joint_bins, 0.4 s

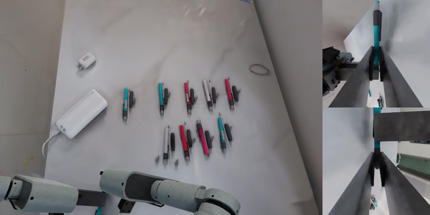R joints -34 92 -139 95 28 -64 59, 452 47 39, 14 69 -71, 14 69 71, 8. L joints -147 -85 125 -98 -51 83 152, 407 68 40, -14 -69 -71, 13 70 -71, 9. Camera 439 -73 580, 35 -2 -94, -2 -100 2

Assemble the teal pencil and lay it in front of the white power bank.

128 128 127 128 128 126 128 0 128 128 128 128 128 128 128 0
